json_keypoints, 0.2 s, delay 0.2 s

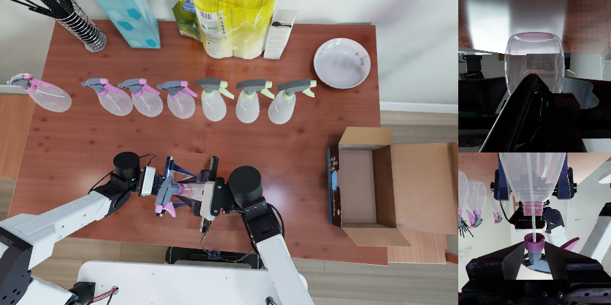R 313 0 179, 8 97 -25, -100 9 0, 29. L 315 2 61, -7 -97 -23, 100 -8 1, 76. Camera 310 -146 713, 18 7 -98, 6 -100 -6
{"right": {"points": [303.0, -115.9, 208.9, 337.4, -2.3, 179.1, 289.0, 2.0, 179.2]}, "left": {"points": [324.2, 117.9, 89.1, 363.0, -2.2, 61.6, 267.7, 5.2, 60.6]}}

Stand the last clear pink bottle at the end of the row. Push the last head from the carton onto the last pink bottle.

{"right": {"points": [303.1, -116.1, 194.6, 323.9, -2.2, 161.3, 304.0, -0.4, 161.2]}, "left": {"points": [323.1, 118.2, 83.7, 343.8, 1.0, 52.2, 288.7, 4.2, 52.5]}}
